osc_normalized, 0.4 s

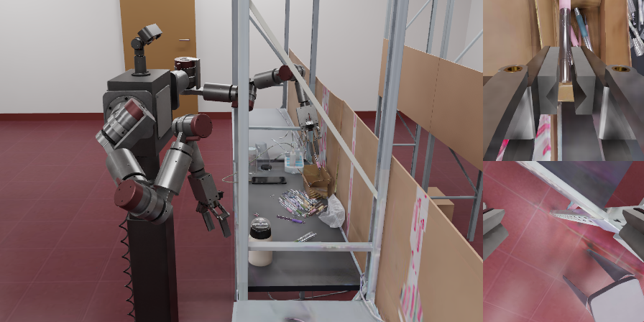R 313 -471 136, 30 -1 -95, 63 -75 21, 82. L 621 219 175, 24 -29 -93, -97 -11 -21, 9. Camera 519 -1775 855, -10 93 -34, 99 11 0

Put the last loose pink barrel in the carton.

[0.000, 0.000, 0.000, 0.000, 0.000, 0.000, -0.99, 0.002, 0.030, -0.447, 0.003, 0.006, 0.003, 1.00]
